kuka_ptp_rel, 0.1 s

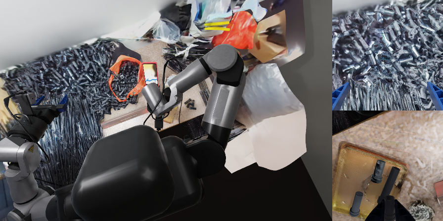R joints -98 -61 96 -136 100 -67 30, 238 -129 59, 0 0 -100, 36 93 0, 12. L joints -2 61 24 -132 -116 -70 -101, 436 310 232, 77 -24 -59, -29 -96 0, 102. Camera 102 -119 875, 15 -5 -99, -35 -94 -1

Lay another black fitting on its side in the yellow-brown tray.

R: PTP_REL {A1 0.57, A2 -2.00, A3 0.17, A4 0.75, A5 -0.28, A6 0.27, A7 1.02}
R: GRIP(0.0)
L: GRIP(102.2)
